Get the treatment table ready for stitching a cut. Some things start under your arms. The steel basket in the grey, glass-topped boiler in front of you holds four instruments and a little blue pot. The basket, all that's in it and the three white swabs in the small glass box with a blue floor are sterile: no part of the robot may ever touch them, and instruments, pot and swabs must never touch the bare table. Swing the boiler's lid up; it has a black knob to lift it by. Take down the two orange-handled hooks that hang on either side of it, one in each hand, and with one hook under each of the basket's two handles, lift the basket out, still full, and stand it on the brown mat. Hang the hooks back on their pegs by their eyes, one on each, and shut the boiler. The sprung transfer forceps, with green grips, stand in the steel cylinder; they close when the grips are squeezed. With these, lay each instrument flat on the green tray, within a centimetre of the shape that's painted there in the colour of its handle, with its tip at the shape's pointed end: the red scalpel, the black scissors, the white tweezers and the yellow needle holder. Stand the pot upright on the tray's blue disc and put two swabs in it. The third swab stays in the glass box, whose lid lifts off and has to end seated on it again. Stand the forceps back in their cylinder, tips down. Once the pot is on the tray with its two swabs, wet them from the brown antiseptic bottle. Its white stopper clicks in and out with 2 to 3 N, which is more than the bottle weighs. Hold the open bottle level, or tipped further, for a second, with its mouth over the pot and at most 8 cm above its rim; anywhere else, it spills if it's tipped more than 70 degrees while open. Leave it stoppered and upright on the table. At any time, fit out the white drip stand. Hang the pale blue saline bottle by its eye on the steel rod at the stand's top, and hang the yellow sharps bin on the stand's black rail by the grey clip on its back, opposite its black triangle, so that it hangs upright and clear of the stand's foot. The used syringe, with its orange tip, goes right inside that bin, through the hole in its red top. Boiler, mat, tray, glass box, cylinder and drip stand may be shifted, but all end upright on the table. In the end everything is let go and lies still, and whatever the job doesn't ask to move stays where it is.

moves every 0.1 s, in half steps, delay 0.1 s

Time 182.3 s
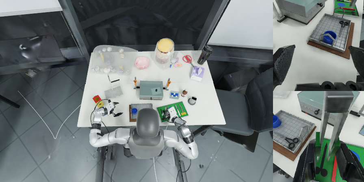C562 R547763347454547575585499553026e583747272 L466766352582542538542500409084e432741288

R441494477500458502500
R440496479500458502500
R440496483500456502500
R441498487500458502500e519486551
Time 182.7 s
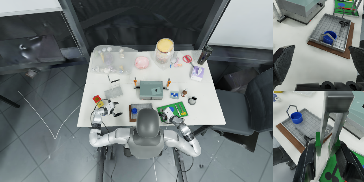C562 R536761343435546561568499573026e586744276 L466766352582542538542500409084e432741288

R442500494498458500500e519486563
R442502496496458501500
R441502500495458503500
R443506502494458501500
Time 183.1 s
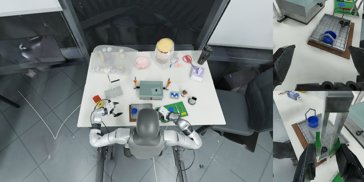C562 R525759342421545542545497589026e589742288 L466766352582542538542500409084e432741288

R445508506494460499500
R446508508494460499500
R469512506494474497500
R473512508494478497500
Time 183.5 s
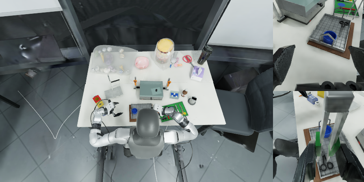C562 R515758343413545520521498598026e586744302 L466766352582542538542500409084e432741288

R473506508496478497500
R468498513500476500500
R480504509498484498500
R486508510500490500500
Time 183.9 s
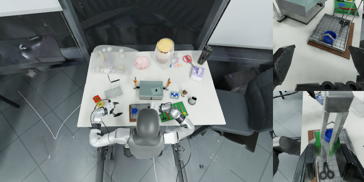C562 R510759344411546506507500600026e582745310 L466766352582542538542500409084e432741288

R489508508500492500500
R488508510502492500500
R488508510504492501500
R488508510504492501500
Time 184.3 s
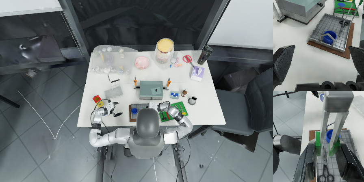C562 R508762344411546501501501600026e580746312 L466766352582542538542500409084e432741288

R486506510504490501500
R491502509502494500500
R495498507
R499496506
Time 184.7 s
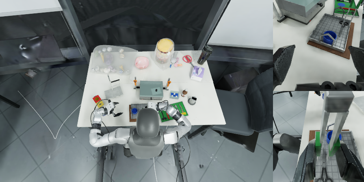C562 R506764345411546497497501600026e579746314 L466766352582542538542500409084e432741288

R497494506
R497494508
R497494508
R499494506
R500496502
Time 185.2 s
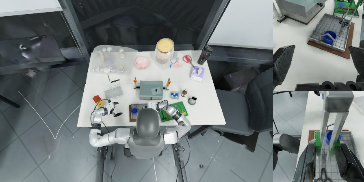C562 R506763345411546497497501600026e578746314 L466766352582542538542500409084e432741288

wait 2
R500506502
R500514502502500500500
R500520502
R500524498
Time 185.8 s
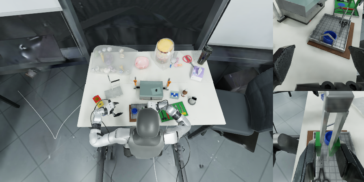C562 R506764346411546498497499600026e578747314 L466766352582542538542500409084e432741288

R500520498
R500518498
R500520498
R501518496
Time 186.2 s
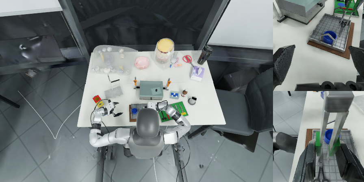C562 R506767346411546498497499600026e578748314 L466766352582542538542500409084e432741288

R501512496
R501506496
R501506496
R501504496
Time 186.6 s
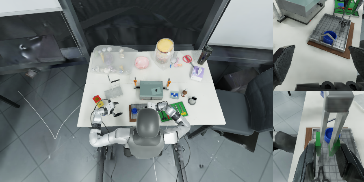C562 R506768346411546498497499600026e578748313 L466766352582542538542500409084e432741288

R501504496
R501504496
R501504496
R498502498
hold
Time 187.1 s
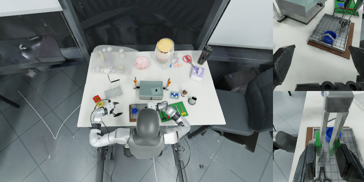C562 R506769346411546498497500600026e578749313 L466766352582542538542500409084e432741288

R500500500502500500490
hold
R500500500502500500477
R500500500500500500479
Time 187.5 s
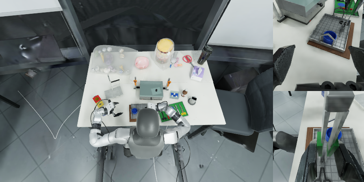C562 R506769346411546497497499600022e578749313 L466766352582542538542500409084e432741288

R500500500500500500480
R500500500500500500480
R500500500500500500480
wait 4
R500468500
R500438500
R500400500
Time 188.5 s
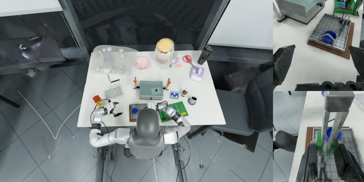C562 R506767346412547498497499600021e578747314 L466766352582542538542500409084e432741288

R500382500
R525402508498516502490
R550428515496530501490
R571462525498540502490
